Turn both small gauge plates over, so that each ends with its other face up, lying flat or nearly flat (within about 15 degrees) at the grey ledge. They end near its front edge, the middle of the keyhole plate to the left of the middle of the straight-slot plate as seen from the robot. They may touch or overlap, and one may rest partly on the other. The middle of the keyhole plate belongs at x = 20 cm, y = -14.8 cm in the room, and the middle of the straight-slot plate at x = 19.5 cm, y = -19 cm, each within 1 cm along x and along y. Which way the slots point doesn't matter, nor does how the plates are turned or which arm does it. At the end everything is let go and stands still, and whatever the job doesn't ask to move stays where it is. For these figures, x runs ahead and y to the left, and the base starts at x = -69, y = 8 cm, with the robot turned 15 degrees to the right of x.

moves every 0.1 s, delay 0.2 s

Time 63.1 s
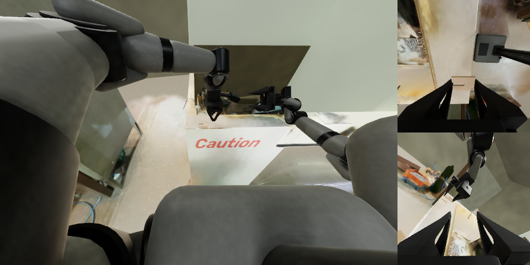C546 R557567363400500497498429570053e607564281 L518589356505600497505497400043e461511300

Re500494502 L502498501
L500497502
R500497501 L499497502
L498497502
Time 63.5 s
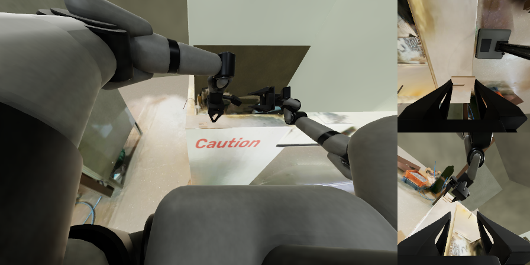C546 R557567363400500497498429571053e607563282 L519590355501600499503499400043e463511300

L499497501
L499497502
L499497501
L499497501
L500497501
L499497502
L499497501
L499497501
L500501501
L501504500
L501509500
L501511500
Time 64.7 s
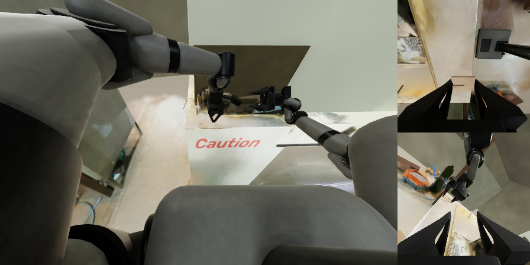C546 R557567363400499497498429571053e607563282 L519590356500600499503499400043e463511300

L502511499
L501508500
L500507500
L499507501
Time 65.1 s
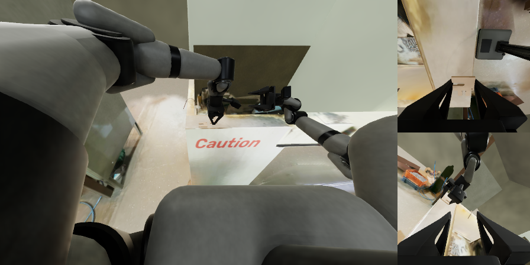C546 R557567363400499497498429571053e607563282 L520594355501600499503499400043e463513301

L499508501
L499506501
L498504502
L498503503
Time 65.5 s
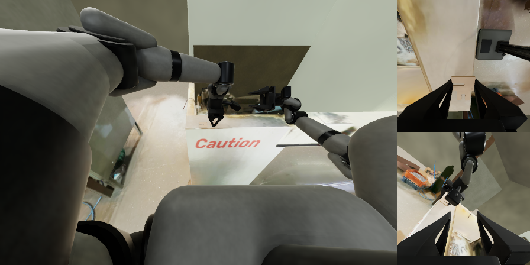C546 R557567363400499497498429571053e607563282 L520597355501600498503498400043e463515302

L498502503501499501514
L499501502501500501512
L499500502501500501508
hold
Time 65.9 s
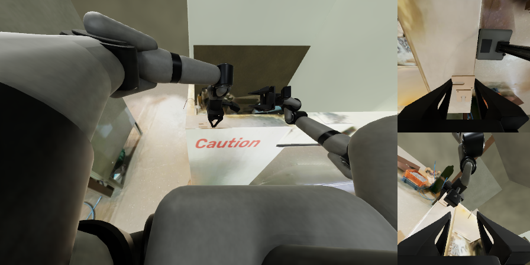C546 R557567363400499497498429571053e607563282 L520598355501600499504499400054e463515302

hold
L499499502
L499499502
hold
hold
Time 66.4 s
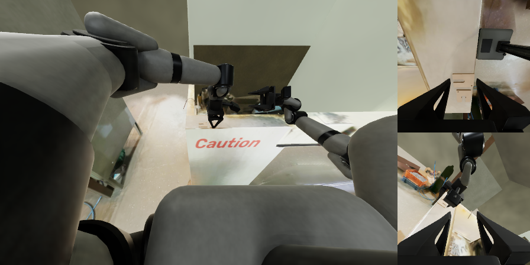C546 R557567363400499497498429571053e607563282 L520598355500600499503499400054e463515302

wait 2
L500492500
L500485500
L500470499500500500523
L501460498499500500523
L501454500500499499513
L502454500
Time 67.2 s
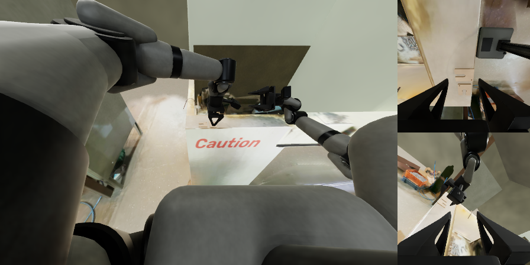C546 R557567363400499497498429571053e607563282 L519589356498600500503500400075e464510300

L500465499
L501474498
L501486498
L501494499
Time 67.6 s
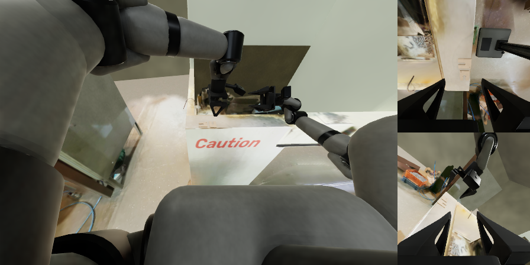C546 R557567363400499497498429571053e607563282 L519576356498600500504501400076e464503296

L501497499
L502497498
L502497498
L502497498
L502497498
L502497498
L502498499
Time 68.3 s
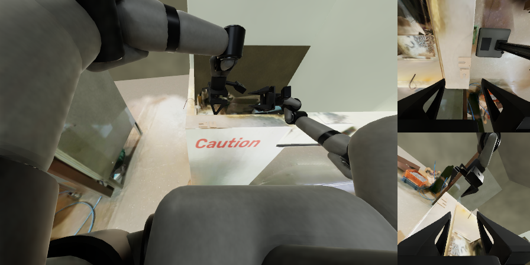C546 R557567363400499497498429571053e607563282 L519575356498600500505500400076e464502296

L501498499
hold
hold
hold
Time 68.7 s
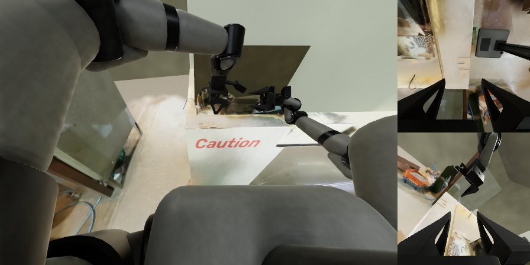C546 R557567363400499497498429571053e607563282 L519575355499600500505500400076e464502296

hold
hold
hold
hold
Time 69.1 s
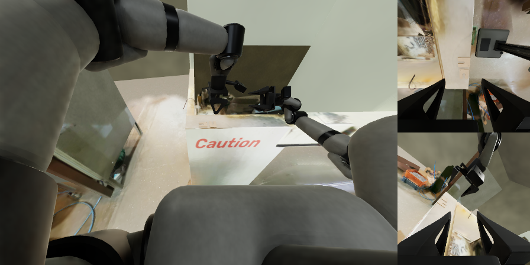C546 R557567363400499497498429571053e607563282 L519574355499600500504500400076e464502296

hold
hold
hold
hold
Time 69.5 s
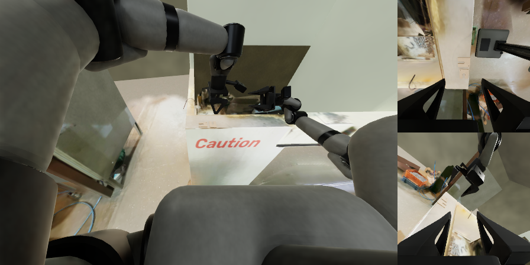C546 R557567363400499497498429571053e607563282 L519574355499600500504500400076e464502296

hold
hold
hold
hold
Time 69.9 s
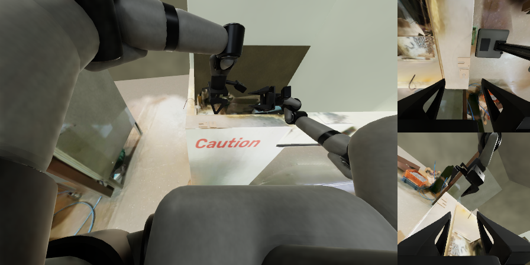C546 R557567363400499497498429571053e607563282 L519574355499600500504500400076e464502296

done
